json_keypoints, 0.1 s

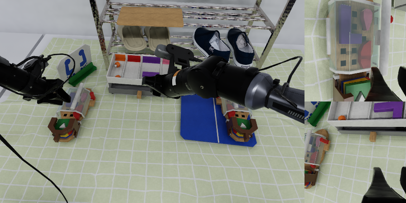R 367 9 173, 51 40 -76, 17 -91 -37, 25. L 368 306 103, 26 -46 -85, 0 -88 48, 27. Camera -20 18 579, 64 1 -77, 5 -100 2
{"right": {"points": [305.8, -39.1, 264.4, 363.2, 29.9, 181.6, 370.9, -11.4, 164.8]}, "left": {"points": [336.5, 362.0, 204.9, 367.7, 285.5, 114.7, 367.6, 327.0, 91.9]}}

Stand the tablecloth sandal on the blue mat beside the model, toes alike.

{"right": {"points": [282.2, -116.5, 281.9, 342.0, -55.6, 194.5, 351.6, -99.0, 182.9]}, "left": {"points": [333.8, 361.7, 205.2, 362.9, 281.7, 117.2, 363.3, 323.3, 92.8]}}
